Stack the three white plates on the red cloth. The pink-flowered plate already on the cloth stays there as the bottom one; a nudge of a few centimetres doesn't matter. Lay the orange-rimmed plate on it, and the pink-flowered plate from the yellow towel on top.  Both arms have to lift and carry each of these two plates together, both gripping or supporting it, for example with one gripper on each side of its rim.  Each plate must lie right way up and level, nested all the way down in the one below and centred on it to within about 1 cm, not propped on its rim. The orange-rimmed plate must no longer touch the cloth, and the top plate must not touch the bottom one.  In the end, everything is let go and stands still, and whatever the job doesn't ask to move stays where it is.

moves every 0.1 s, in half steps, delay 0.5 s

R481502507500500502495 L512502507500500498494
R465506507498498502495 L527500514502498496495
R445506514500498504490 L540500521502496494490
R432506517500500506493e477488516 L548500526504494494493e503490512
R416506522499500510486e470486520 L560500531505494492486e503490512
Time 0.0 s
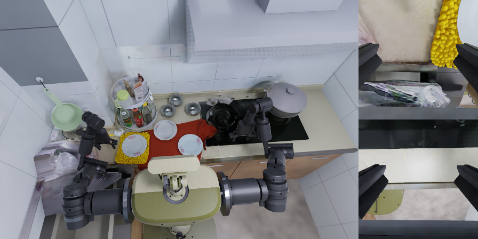C558 R599801394503600496600497506078e624762357 L385801380499600495600501510079e373766339

R403506529499498514490 L566502533505494488491
R399508530499500516484 L569500535507490487485
R397508530499500516492 L571500536507490487491
R398508528499500518484 L571502538507490485484
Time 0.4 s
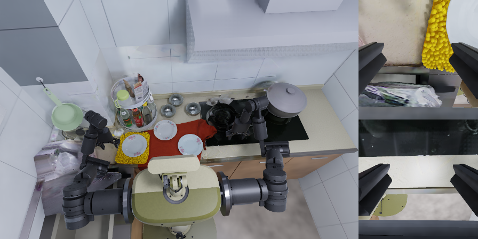C558 R590802398500600497600500505070e619762359 L391802382502600495599499511069e376766340

R400508528500500520490 L569502535507488483491e520504504
R401508530500500522482 L569500535508486481483e518506499
R400510528500500524490 L569500535508488481490
R400510528500502524486 L569502535508486481486
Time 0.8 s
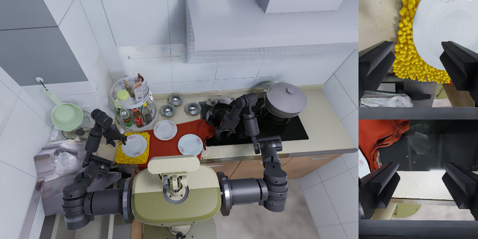C558 R569802405489599497599511503051e609760363 L405803389509600499598491517051e380766343

R397510530500502526494 L571504536510484479494
R400514528500500528495 L571504536510484477495
R398514528500502530500 L571506536510482475500
R404516525500502530500 L566508533510482475500
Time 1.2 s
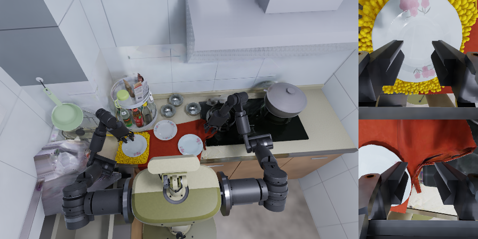C558 R547804413473596498596527502029e598760364 L419804397521598506594478524029e385767343

R410518521500502528500 L562512531510484477500
R427522514500502524500 L552514526508486481500
R439522509500500522500 L542514521505488482500
R460522503499500512500 L531514516503492488500
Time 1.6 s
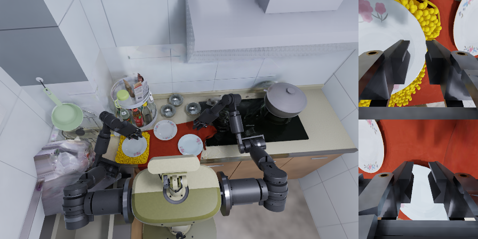C558 R525805421454589500589546501019e589761364 L434806404535592515586462533019e391772340

R472520498498500506500 L521514512503496492500
R486514495 L512506507
R498506494 L504498502e490500499
R500504494 L502494502e490498501
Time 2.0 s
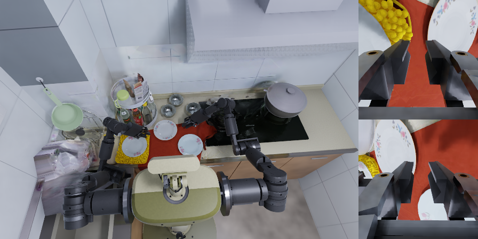C558 R507808427437578502578563500019e582762361 L446810410547585525576447538019e397778334

R500506494 L502494502
R500506494 L502494502
R500504494 L502494502
R500502496 L500496502
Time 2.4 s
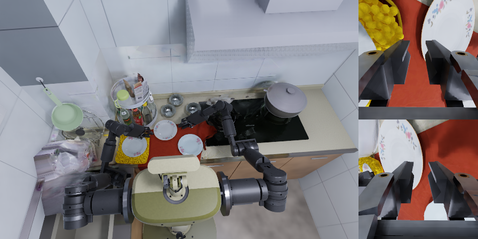C558 R503811427433575501575567498019e580763361 L450813412550582527572443540019e398780331

hold
hold
hold
R492510497 L510506507
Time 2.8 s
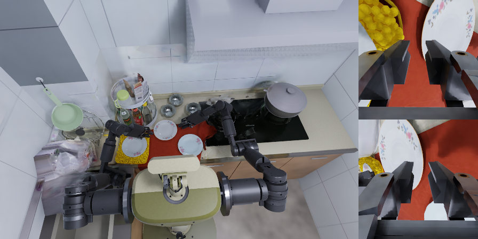C558 R502811427433574502574567499019e580763360 L450813412550583527572443540019e397780331

R486520497 L515514513
R478526496 L519522514
R474530498 L521526516
R476526498 L519524514e494498504
R478520498 L517522511e488498503
R480514498 L513516509
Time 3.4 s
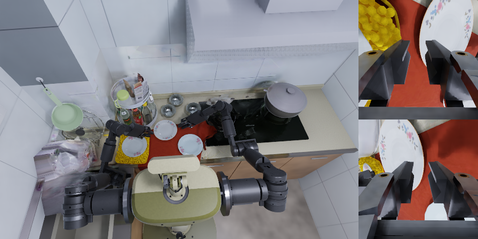C558 R501812427433574502574567499019e580763360 L451813413550582527572443540019e398780331

R482510501 L513510507
R488506501 L510506505
R492502499 L506502502
R496500500500500500481 L502502502500500500481e486496505
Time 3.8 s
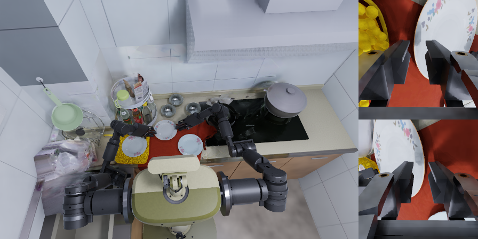C558 R496818427433574501574567499019e577763359 L455818416550582528572443540019e399780332

R500500500500500500481 L500502502500498500481e486496503
R500500500500500500491 L498500502500500502491
R500500500500500500493 L500500500500500502494
R500500500502500500493 L500500500500500500494
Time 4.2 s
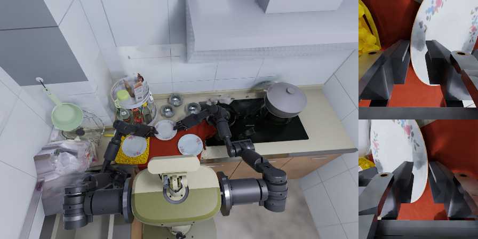C558 R493820426433574501574567498019e575763359 L458820417550582527572443540019e398779332

R500500498500500500493 L500500500500500500494
R498500498
hold
hold
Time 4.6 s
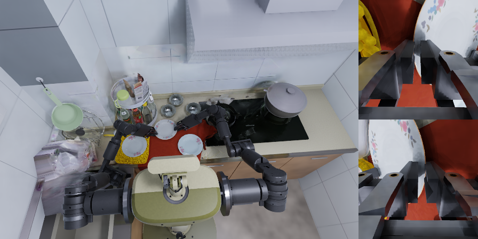C558 R494821427433574502574567498007e575763359 L457821417549583527572444540006e397779333

hold
R502490498 L502490498
R504480498 L504480496
R515474491 L515474491
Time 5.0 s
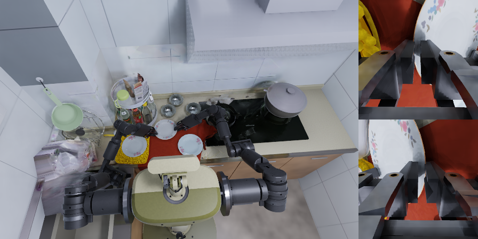C558 R494821427433574502574567498007e575763359 L457821417549583527572444540006e397779333

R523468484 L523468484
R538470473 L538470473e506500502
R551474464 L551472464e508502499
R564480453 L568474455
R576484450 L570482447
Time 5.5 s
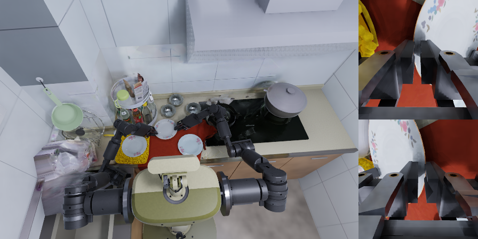C558 R494818426433575502575567498007e576764359 L458818417549583527572444540006e398778333

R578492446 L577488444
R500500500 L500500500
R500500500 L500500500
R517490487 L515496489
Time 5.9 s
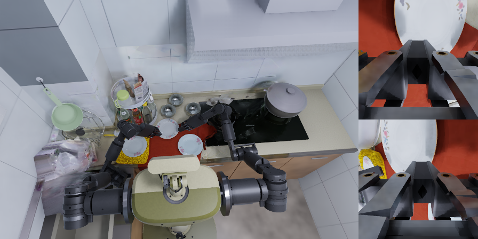C558 R502811419433574501574567499000e581769355 L468811411549582528572443540000e400778334

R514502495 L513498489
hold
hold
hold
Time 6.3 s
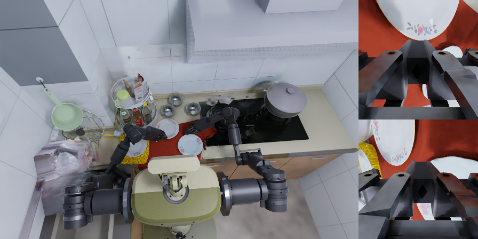C558 R511809413433574501574567499000e588774351 L476809405549582528572443540000e406780332

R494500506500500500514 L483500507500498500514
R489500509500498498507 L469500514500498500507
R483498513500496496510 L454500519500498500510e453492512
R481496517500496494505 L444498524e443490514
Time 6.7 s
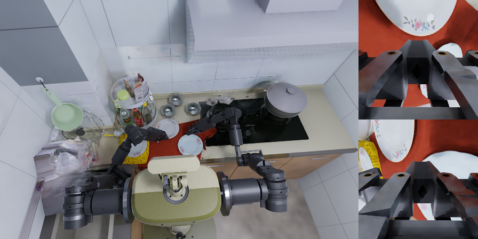C558 R514809412433574501574567499000e589775351 L479809403550582528572443540000e407780332

R479496518501496492512 L432498527500498500512
R477496518501494490511 L428500526500496500511
R477498516503492490508 L438502525500494500507
R481498515503494490500 L452504522
R485502511501496492500 L471510518
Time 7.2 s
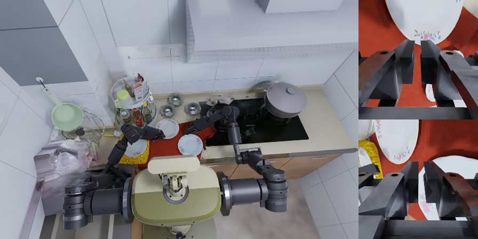C558 R511808414434575500575566500007e587772353 L471809406549583528571444541007e401779332

R489504507500496496500 L485514513500496500500
R496502504 L496508506
hold
hold
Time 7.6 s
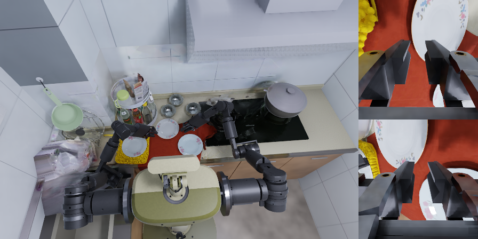C558 R506808417440580498580560504017e582766359 L457809412548582530570443544018e393778333

hold
L506510504
L511522509
L515530513
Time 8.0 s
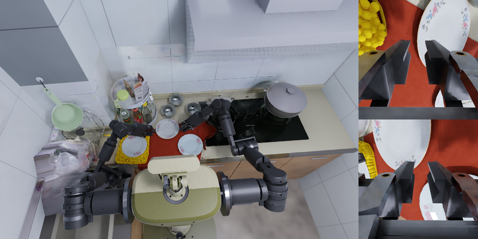C558 R504808419442582497581558506017e580762361 L454811414548582531569443544018e391778333

L519532514
L519528512
L517524511
L515518511
L513512509
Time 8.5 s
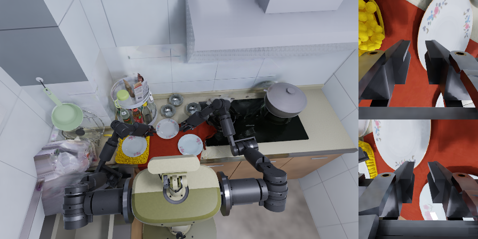C558 R504809419442582497581558506017e580762361 L456814416548582531569443545018e392778333

L510506505
L506504502
L504502502500502500482
L502500500500502500482
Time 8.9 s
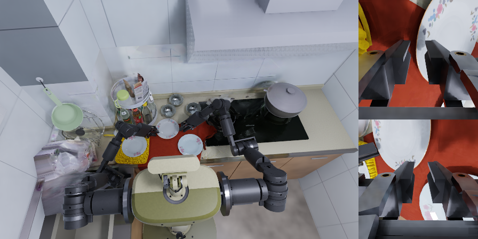C558 R504809419442582497581558506017e580762361 L459820418548582531569443545018e394779333

L500500500500500500491
L500502500500500500495
L500500500500500500495
L500500500500500500495
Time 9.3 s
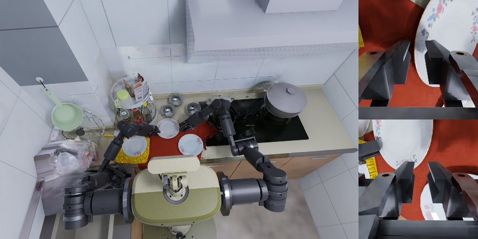C558 R504809419442582497581558506017e580762361 L461821420548582531569443545013e395778333

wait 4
L498496496500502500495
L496494494500504500495
L495496492500508500495
L493496487500510500495
L491496485500512500495
L489498483500514500495
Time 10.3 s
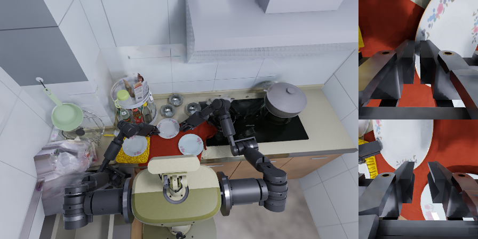C558 R504809419442582497581558506017e580762361 L461821420548582531569443544005e395778334

L487498481500516500495
L488500479500518500495
L489502483500514500495
L491500485500512500495
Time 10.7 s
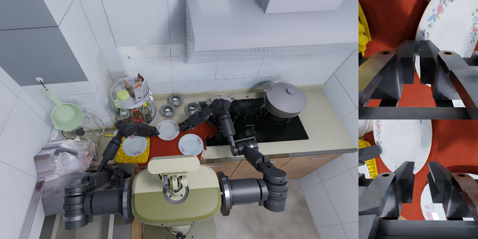C558 R504809419442582497581558506017e580762361 L460820417550582527572443540005e393778334

L491502487500512500495
L493504489500508500495
L495504492500506500495
L496504494
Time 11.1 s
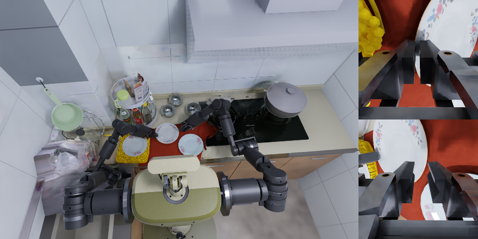C558 R504809419442582497581558506017e580762361 L458820413553582521576443531005e389777334

L500504498
L500502500
hold
hold
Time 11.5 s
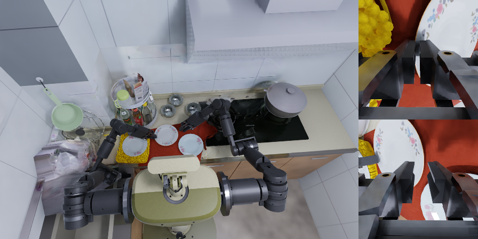C558 R504809419442582497581558506017e580762361 L456820411555582517578443525005e387776335

R492514497 L500498500500502500507
R486526495
R481536492 L502498500500500500514
R478540494 L504498500500500500505
R476536496 L504498500500500500511
R478530496 L504498500500500500506
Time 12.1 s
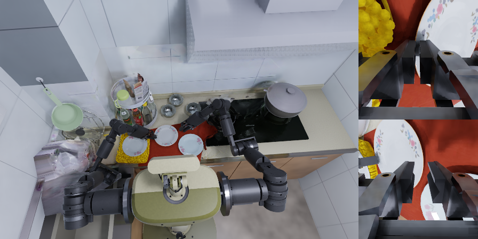C558 R504809419442582497581558506017e580762361 L456820410555582517578442524005e386776335

R480522496 L504500502500500500506
R482516499 L504500502
R486508499 L504498500
R490502499 L504500500
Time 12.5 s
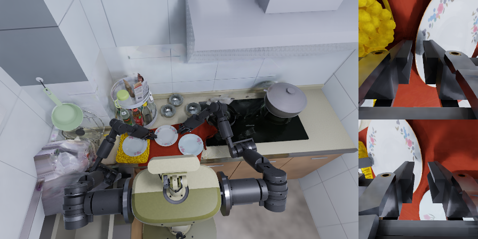C558 R500816418442582497581558506017e578764359 L456821410555582516579443524012e386776335

R496500500500500498482 L504500500500500500482
R500500500500500500482 L502500500500500500482
R500500498500500500491 L500500500498500500491
R500500500498502500492 L500498500500502500493
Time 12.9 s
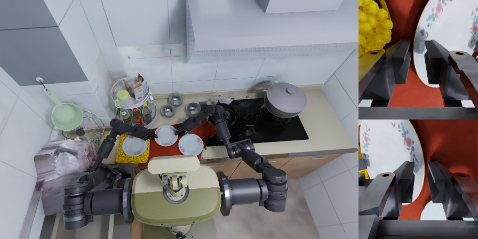C558 R496821417442582497581558506017e575764358 L457821410555582517579443523017e387776335

R498500500498502500492 L500498500500502500493
R498498500500500500492 L500500500500500500493
hold
hold
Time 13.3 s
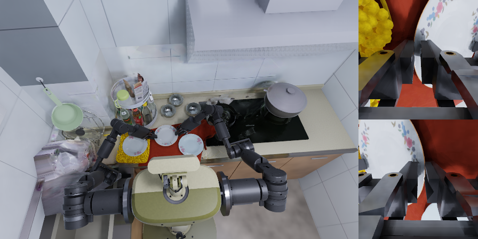C558 R495821417443582497582557507008e575764358 L457821411554582517579443524007e387776335

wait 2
R502492500 L502492500
R504484498 L504482498
R513476493 L512474495
R521470494 L521470494
R533472487 L533472487
R544474481 L544472481
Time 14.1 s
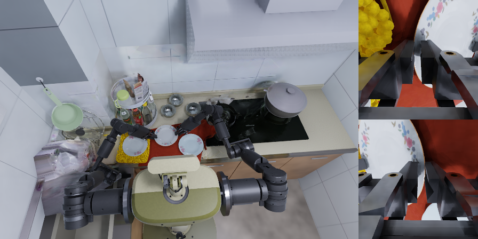C558 R495821417443582497582557507008e575764358 L457821410554582516579443524007e387775335

R558476476 L558474476
R566480471 L566478473
R577488468 L575482470
R581492466 L579488468
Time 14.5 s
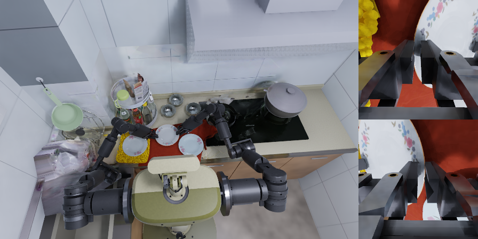C558 R499816416443582497582557506008e577765358 L460816409554583516579444525007e389775337

R581498466 L579494468
R579502466 L579496468
R568506471 L568502471e518496505
R560508475 L562506475e507494509
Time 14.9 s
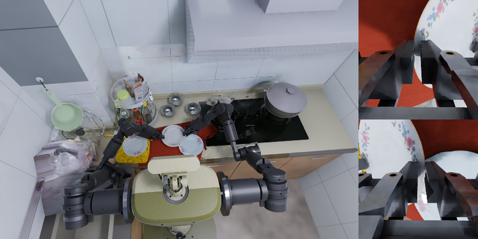C558 R511810410443582497582557507008e586770355 L473811404554583516579444525007e396775338

R548512480 L546510481
R539514483 L539510485
R529512488 L529510488
R521514492 L523510492e494496506
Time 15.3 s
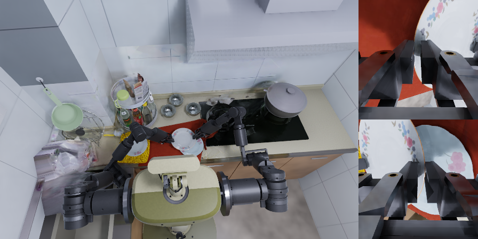C558 R528810403443582497582557506008e597776350 L489810397554583516579444525007e406776337

R510508495 L510506495e487494509
R504502498
hold
hold
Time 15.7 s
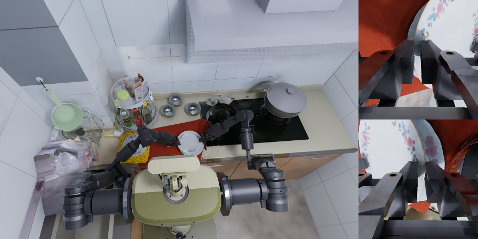C558 R537812399443582497582557506008e604779346 L499812393554583516579444524007e408776337

hold
R500506502 L502506500
R500514500 L502514500
R502516500 L500514500
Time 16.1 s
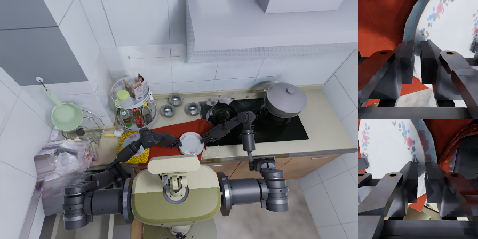C558 R539813398443582497582557506008e605780345 L501813392554583516579444525007e408776338

R502518500 L500514500
R500512500 L502510500
R500508500 L500506500
R502504500500500500508 L500504500500500500514e490496505
Le489496507
R502502502500500500514 L498502498500500500506
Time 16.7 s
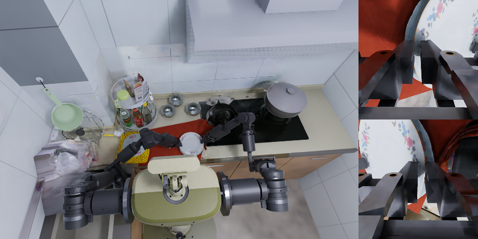C558 R539815399443582497582557506008e606780344 L501815392554583517579444524007e407776337

R502502500500500500506
R504504500500500500509 L496502500498498500504
R506504500 L494504500498498500505
R504502500 L496502498
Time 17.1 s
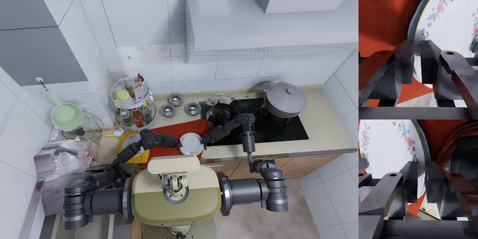C558 R540817398443582497582557506008e606781343 L501817392554583516579444524012e406776337

hold
hold
hold
hold
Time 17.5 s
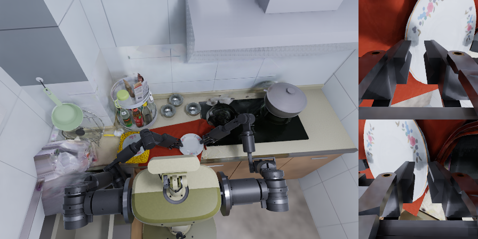C558 R540817398443582497582557506016e606781343 L501817392554582517579443523017e406776337

R506488500 L492488499
R512474501 L484476499
R508460503 L470462498500502500500
R502454502 L458454501500504500500
R480458500502502502500 L433458507500508500500
R458462497502504504500 L413464509500512500500
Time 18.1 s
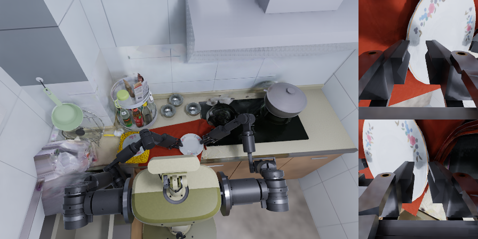C558 R540817398443582496582557506017e606781343 L501816392554582516579443523019e405776337

R436470495500504504500 L399472510500514500500
R422480496500506504500 L391480510500514500500
R412486495502506504500 L385486511500512500500
R406490495502506504500 L385492509500510500500
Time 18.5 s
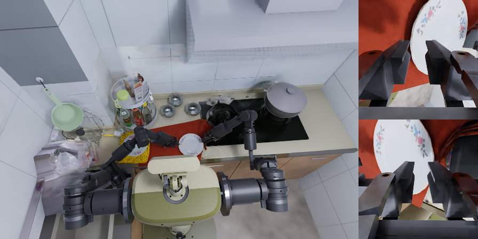C558 R541809399443582497582557505017e606779346 L493808391555582515579443522019e400774339

R402492492500504504500 L385498507498508502500
R400496492500504504500 L385498505498506502500
R400498494500506504500 L385498503500504500500
R396500494500506504500 L383500503
